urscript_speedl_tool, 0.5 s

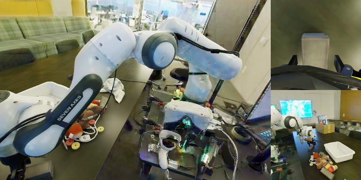R -334 571 252, -5 100 -2, -41 0 91, 75. Camera 622, 7 52 85, 99 -14 0

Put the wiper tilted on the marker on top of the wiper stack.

speedl(in_tool([-0.011, 0.007, -0.085, 0.00, 0.00, -0.01]), a=5)
rq_move(36)
